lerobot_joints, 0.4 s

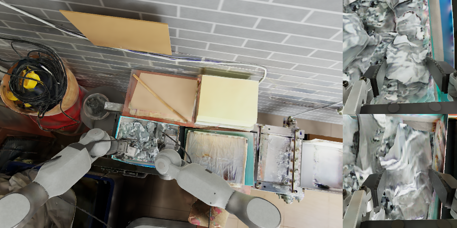R joints 8 81 -70 71 136 -16 62, 553 72 35, 31 2 -95, 6 -100 0, 59. L joints -27 -45 98 -78 -38 8 45, 480 242 33, -2 -26 -97, -100 5 0, 55. Camera 459 47 1253, 18 3 -98, 14 -99 0
{"right_j1.pos": 8.1, "right_j2.pos": 81.5, "right_j3.pos": -70.3, "right_j4.pos": 71.0, "right_j5.pos": 136.0, "right_j6.pos": -16.2, "right_j7.pos": 61.8, "right_grip.pos": 59, "left_j1.pos": -27.0, "left_j2.pos": -44.6, "left_j3.pos": 98.5, "left_j4.pos": -77.7, "left_j5.pos": -38.4, "left_j6.pos": 8.3, "left_j7.pos": 45.3, "left_grip.pos": 55}

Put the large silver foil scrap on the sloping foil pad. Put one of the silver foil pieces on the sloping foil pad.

{"right_j1.pos": 11.3, "right_j2.pos": 76.4, "right_j3.pos": -67.0, "right_j4.pos": 78.6, "right_j5.pos": 138.6, "right_j6.pos": -17.5, "right_j7.pos": 66.7, "right_grip.pos": 35, "left_j1.pos": -32.1, "left_j2.pos": -43.3, "left_j3.pos": 97.8, "left_j4.pos": -82.7, "left_j5.pos": -39.1, "left_j6.pos": 12.5, "left_j7.pos": 47.8, "left_grip.pos": 32}
